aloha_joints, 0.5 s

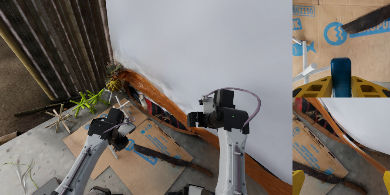R joints -13 77 99 -83 -5 -10, 278 -260 319, 49 -3 -87, -2 -100 2, 94. L joints -17 73 70 -73 7 26, 236 119 194, 21 -18 -96, -68 -73 -1, 21. Camera -57 23 887, 64 -4 -77, -3 -100 3
[-0.295, 1.276, 1.230, -1.270, 0.125, 0.446, 0.22, -0.222, 1.339, 1.721, -1.443, -0.080, -0.182, 1.00]

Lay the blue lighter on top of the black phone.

[-0.032, 1.097, 1.108, -1.359, 0.132, 0.470, 0.06, -0.222, 1.339, 1.721, -1.443, -0.080, -0.182, 1.00]
